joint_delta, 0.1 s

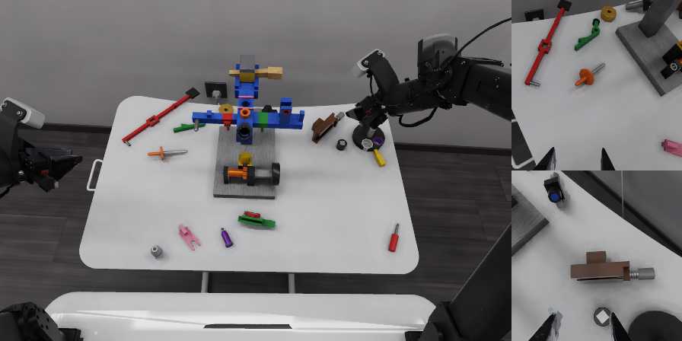R joints -1 112 79 -30 -32 -38, 460 -230 144, 38 52 -77, 71 -69 -12, 32. L joints 30 74 42 -31 50 44, 303 317 187, 60 -53 -60, -52 -83 21, 30. Camera 0 -1 700, 48 -2 -88, 1 -100 3

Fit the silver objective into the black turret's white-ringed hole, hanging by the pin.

R490495456561557561499 L500500500500500500501
